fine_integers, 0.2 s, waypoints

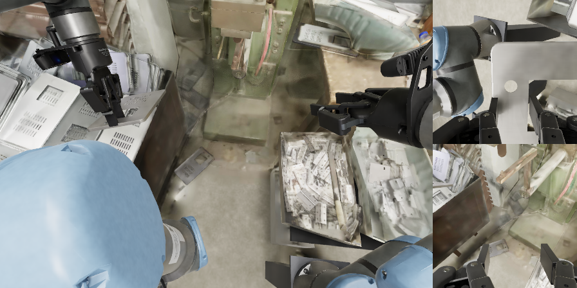R 345 -161 376, 57 47 -68, 55 -83 -11, 56. L 323 286 303, -58 -21 -79, 78 12 -61, 35. Camera 72 -2 761, 41 10 -91, 11 -99 -6
34487,-16147,37611,-25144,-7004,-10513,5583,32292,28569,30299,-17062,-20768,7957,3503

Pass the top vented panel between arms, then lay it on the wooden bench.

33746,-12771,36674,-23693,-8301,-10827,5623,33518,25021,31404,-15106,-20742,11341,42
